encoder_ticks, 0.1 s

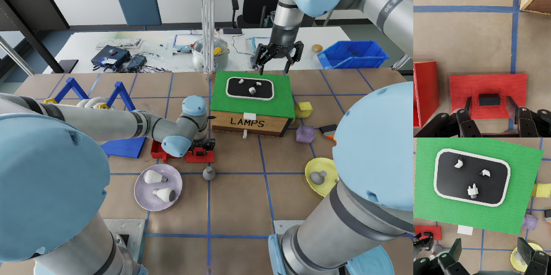R joints 90 -78 78 -86 -91 -2, 566 -230 323, -8 -1 -100, 6 -100 1, 88. L joints -114 -108 -121 -40 91 -25, 399 49 28, 0 0 -100, 0 -100 0, 56. Camera 1 -5 750, 55 3 -83, 1 -100 -2
3074,1165,2931,1067,1013,2020,88,751,817,675,1588,3082,1764,56

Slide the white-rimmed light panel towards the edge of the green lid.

3074,1165,2931,1067,1013,2020,88,750,822,678,1579,3084,1762,55
